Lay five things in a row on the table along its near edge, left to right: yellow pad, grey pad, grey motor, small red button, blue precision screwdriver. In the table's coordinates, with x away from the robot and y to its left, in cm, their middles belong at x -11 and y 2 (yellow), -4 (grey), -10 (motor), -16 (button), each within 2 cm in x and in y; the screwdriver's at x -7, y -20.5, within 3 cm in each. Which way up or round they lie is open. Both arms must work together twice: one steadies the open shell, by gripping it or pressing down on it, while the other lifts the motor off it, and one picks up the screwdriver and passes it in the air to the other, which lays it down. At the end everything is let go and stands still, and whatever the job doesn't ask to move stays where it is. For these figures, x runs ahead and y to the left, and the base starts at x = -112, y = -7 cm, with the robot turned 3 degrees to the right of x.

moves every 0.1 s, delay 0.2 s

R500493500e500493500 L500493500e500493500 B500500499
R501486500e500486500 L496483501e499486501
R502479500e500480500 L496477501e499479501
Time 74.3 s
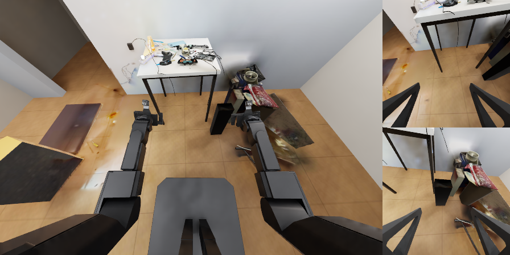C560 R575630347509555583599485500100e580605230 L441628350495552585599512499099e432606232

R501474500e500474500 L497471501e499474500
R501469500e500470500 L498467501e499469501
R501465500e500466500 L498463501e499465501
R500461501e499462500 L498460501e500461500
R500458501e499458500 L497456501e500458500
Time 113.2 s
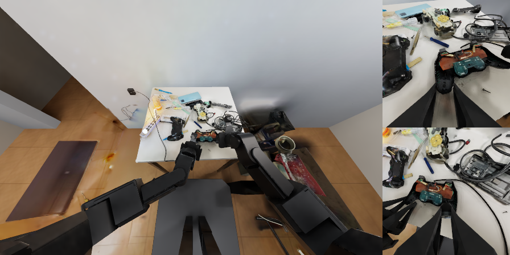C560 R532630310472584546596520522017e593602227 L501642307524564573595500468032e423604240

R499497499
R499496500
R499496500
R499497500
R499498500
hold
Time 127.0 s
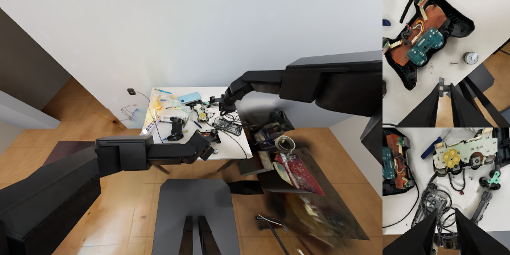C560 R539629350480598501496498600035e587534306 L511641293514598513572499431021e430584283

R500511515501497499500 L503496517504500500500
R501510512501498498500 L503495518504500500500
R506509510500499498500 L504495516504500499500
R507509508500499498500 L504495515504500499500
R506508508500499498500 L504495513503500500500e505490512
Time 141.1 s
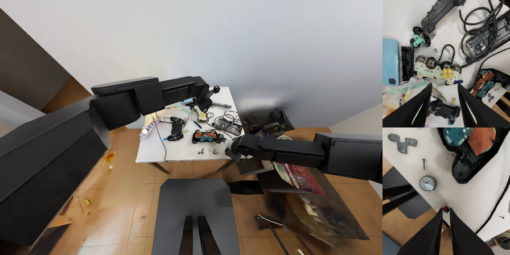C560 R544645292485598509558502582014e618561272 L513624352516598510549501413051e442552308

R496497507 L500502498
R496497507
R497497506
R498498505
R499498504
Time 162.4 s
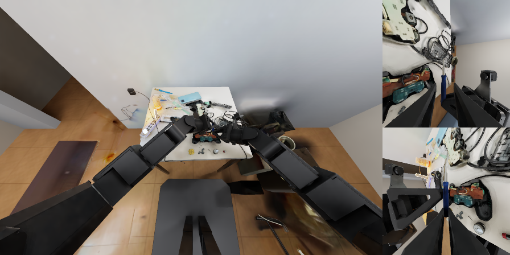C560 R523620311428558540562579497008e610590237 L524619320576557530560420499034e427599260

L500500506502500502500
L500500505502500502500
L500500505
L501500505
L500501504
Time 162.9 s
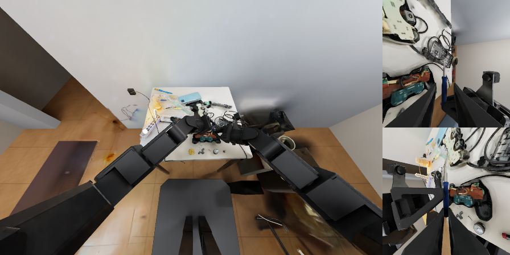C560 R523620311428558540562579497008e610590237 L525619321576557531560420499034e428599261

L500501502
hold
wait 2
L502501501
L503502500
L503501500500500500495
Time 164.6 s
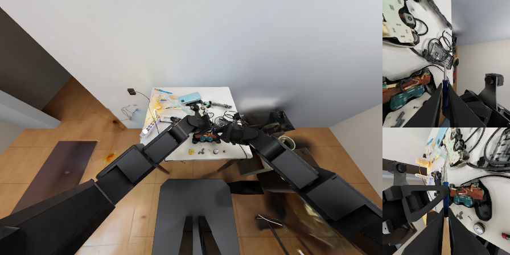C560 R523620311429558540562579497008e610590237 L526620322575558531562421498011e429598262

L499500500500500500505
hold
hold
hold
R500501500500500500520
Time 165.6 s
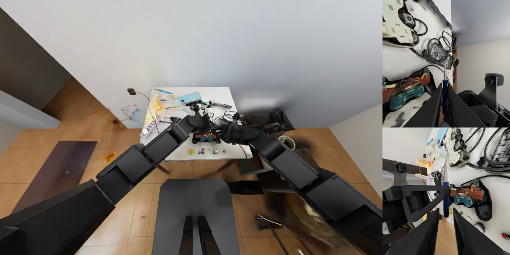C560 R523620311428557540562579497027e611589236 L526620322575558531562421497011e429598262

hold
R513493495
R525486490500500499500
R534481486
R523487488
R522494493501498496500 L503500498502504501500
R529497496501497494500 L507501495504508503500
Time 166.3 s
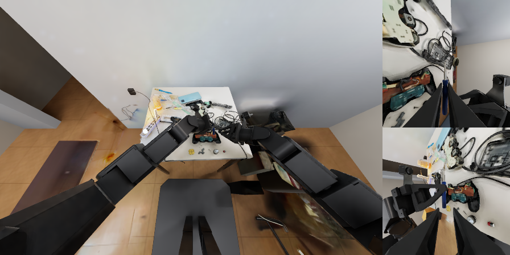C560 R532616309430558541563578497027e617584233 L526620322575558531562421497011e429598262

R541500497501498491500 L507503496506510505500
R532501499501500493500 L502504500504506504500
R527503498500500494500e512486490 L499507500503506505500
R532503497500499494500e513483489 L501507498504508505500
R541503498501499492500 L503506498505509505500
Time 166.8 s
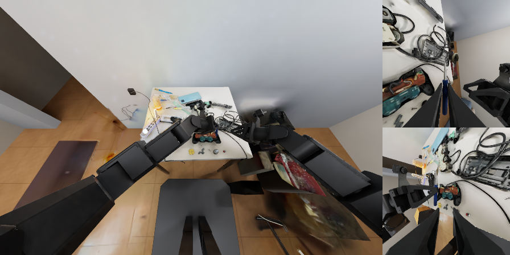C560 R545614309434563540570571502027e626575230 L530619319578558525562423484011e429596266

R536506500500500492500 L500506501504506504500
R534506500500501493500 L500507500504506505500
R535505499500500493500 L501508498504507506500
R545506498500500490500 L503506498505509506500
R537505501500500492500 L501505500504506504500
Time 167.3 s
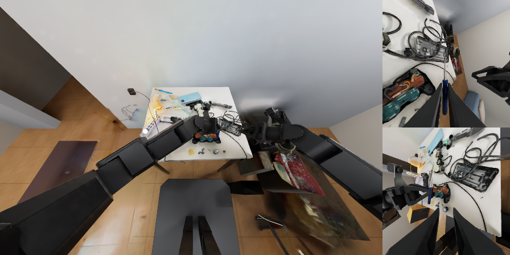C560 R558613308438568540576565507027e631567227 L533620317578560519563428469011e429594270

R534505499500500493500 L501506501504506504500
R536505499500500492500 L502507499504508505500
R546506498500500490500e510477491 L503507499505509506500
R536504501500501493500e507484493 L502504501504506504500
R534505499499501493500 L503504499503506504500
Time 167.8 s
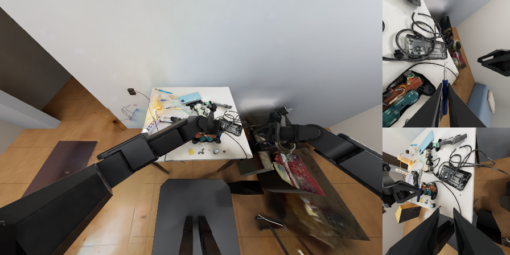C560 R573614308446574541583554512027e637556224 L536621314576563512561435455011e430590275

R537504498500499492500 L504505497504508504500
R547504499500500490500 L506505498506509505500e506495509
R537504500500501493500 L504504501504506504500
R519504499499501496500 L509503497504508503500
R507504498 L512503494507513505500
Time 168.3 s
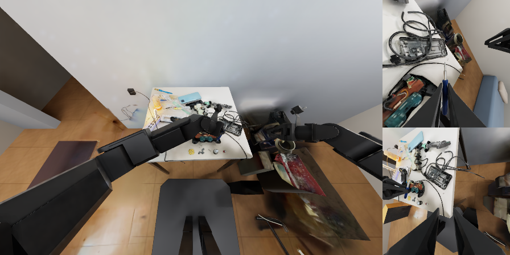C560 R589614308454579541588544514027e640548222 L537622313573567508558443442011e431587280

R504503499 L513504495509515507500
R504502499 L514503495509515507500
R504502499 L513505495508516507500
R504502499 L512506495508516507500
R503502499 L510506498508514507500
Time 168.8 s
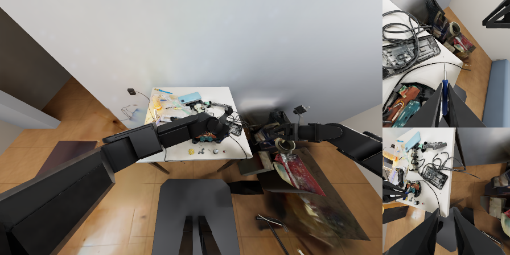C560 R592614309455579542589543514027e641546222 L543623309568573499545456422011e436583287

R503501499 L510506497508515507500
L510506497509515507500
L510506499509515507500e519490511
L509508498509515506500e520491510
L510510498508514506500
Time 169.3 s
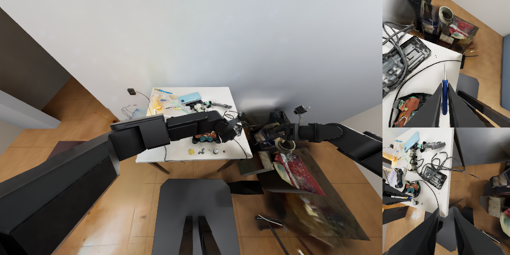C560 R592615309456580542590542514027e641546222 L548625305559581492524474407011e444576294

L509512498509515507500
L510512500509514507500
L508514500508514507500
L505516502509515507500
L503516505509515507500
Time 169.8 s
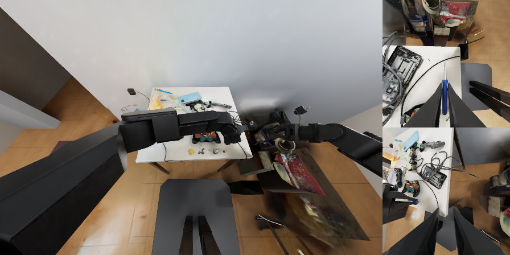C560 R593615308456580541590542513027e641546222 L552630302548587490499489401011e453571299

L502515505509514507500
L502515506509512506500
L502514504506510505500
L501510504504506504500
L501508505503501502500
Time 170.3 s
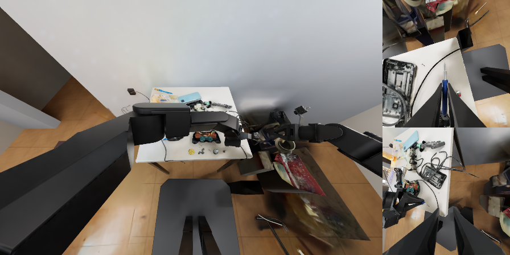C560 R593615308456580541590542513027e641546222 L554637302537593491473502404011e463565302

L501507504e503505496
L500509502
L502510499
L503511495
L503512494
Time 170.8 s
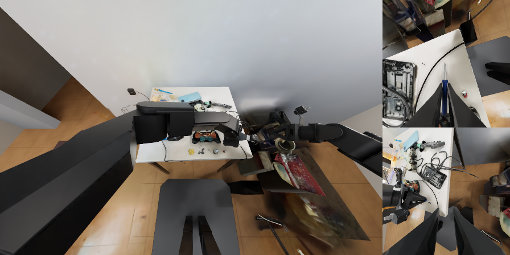C560 R593615308456580541590542513027e641546222 L553640304534594495469505405011e466565302

L502510495
L501507495
L502505495
L502504495
L502504495
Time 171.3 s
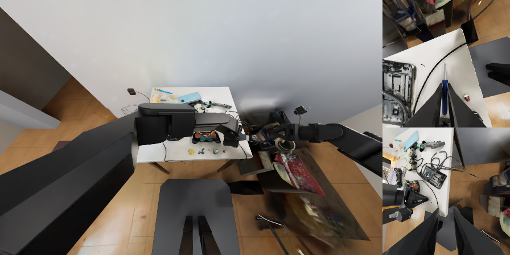C560 R593615308456580541590542513027e641546222 L554642304534594494470505405011e467566301

L502504495
L501504495
L501502497
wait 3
L500503500
L500506500
L500505500
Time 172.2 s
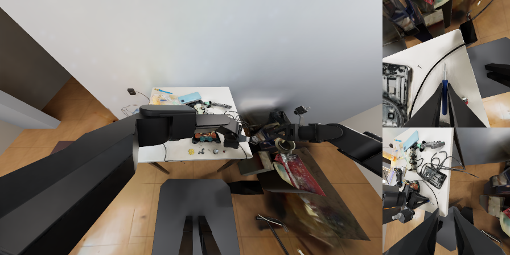C560 R593615308456580541590542513027e641546222 L554644303534594494470504405011e467567300

L499503500
L499502500
L499501499500501501517
L499501499500501501517
L500501499500500500513
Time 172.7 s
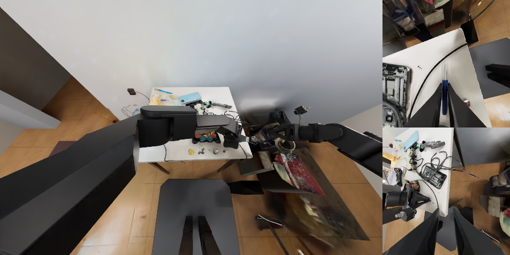C560 R593615308456580541590542513027e641546222 L554645303535594494470504405013e468567300

hold
hold
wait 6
L500489500
L500478499
L496460500499497498500
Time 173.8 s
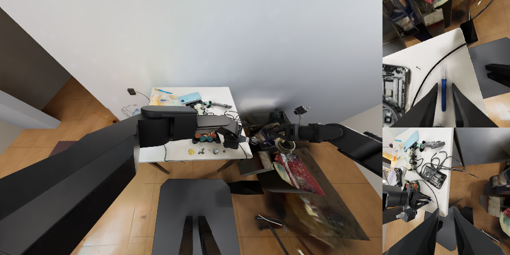C560 R593615308456580541590542513027e641546222 L554645303533594494470504405027e467567300

L489449505500493497500
L477456511501492495500
L471468508501493495500
L466479504500493497500e454505496
L467481503500494496500e456506492
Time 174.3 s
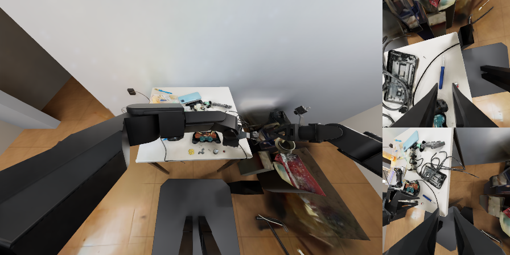C560 R593615308456580541590542513027e641546222 L547632302535594496480503402027e456566301

L468483500499494495500
L465487499499494498500
L465486502500493498500
L467485501500494497500
L466486499499494497500
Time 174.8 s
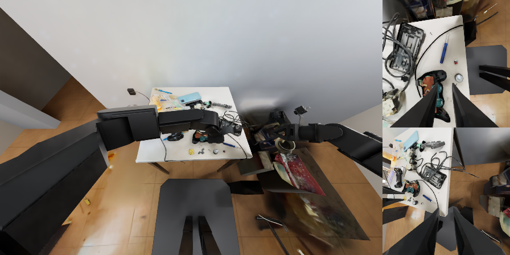C560 R593615308456580541590542513027e641546222 L531627304537593500491503400027e437568299

L464487500499493497500
L464486501499493497500
L465486500499494497500
L466486502500494497500e464497480
L466486501499493497500e465497478
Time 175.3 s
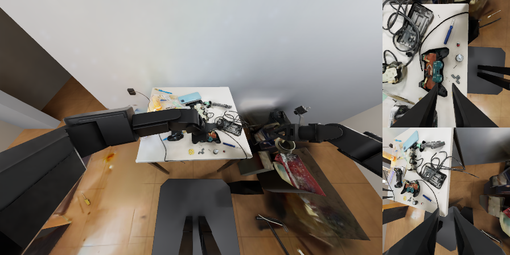C560 R593615308456580541590542513027e641546222 L512623306539592504504502400027e417566292

L468488500499493497500
L478490501500496498500
L484490502500497498500
L486490501500497498500
L482491501500497499500
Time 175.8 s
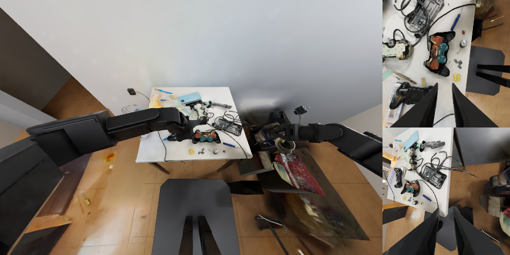C560 R593615308456580541590542513027e641546222 L498619306541591507514501401027e402564284

L484492501500497499500
L489493501
L492493500500498498500
L492494500
L492494500
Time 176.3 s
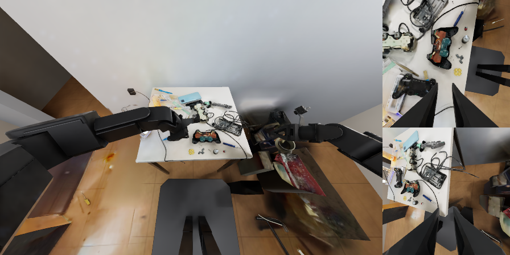C560 R593615308456580541590542513027e641546222 L491617307542590509518501402027e397562281

L492494501500498499500
L493493501
L496494500
L499495500
L500495500
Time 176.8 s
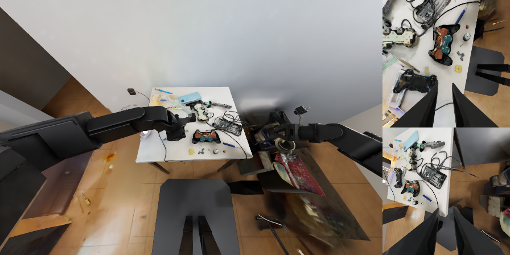C560 R593615308456580541590542513027e641546222 L488617307542590509521501402027e394560279

L500495500
L499497501
L499498501
hold
hold
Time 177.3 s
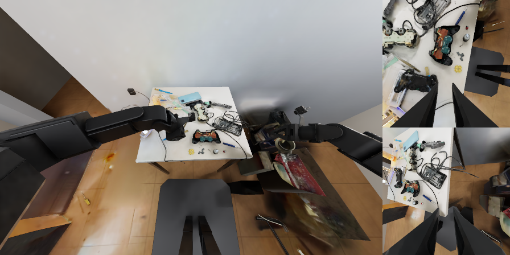C560 R593615308456580541590542513027e641546222 L488616307543590510521501402027e393560279

hold
hold
hold
hold
hold
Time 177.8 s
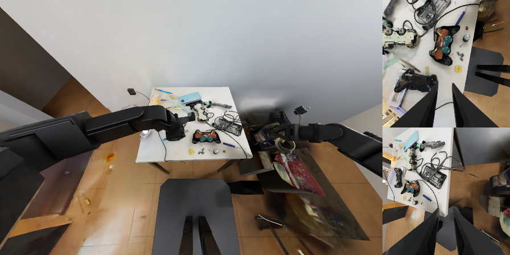C560 R593615308456580541590542513027e641546222 L488616307543590510521500402027e393560279

hold
hold
hold
hold
hold
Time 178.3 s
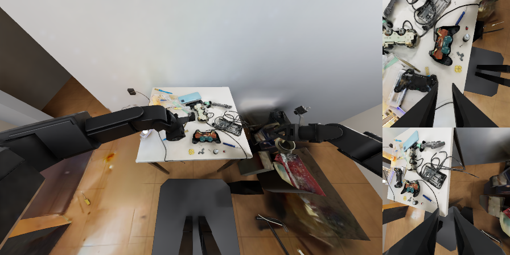C560 R593615308456580541590542513027e641546222 L488616307543590510521500402027e393560279

done
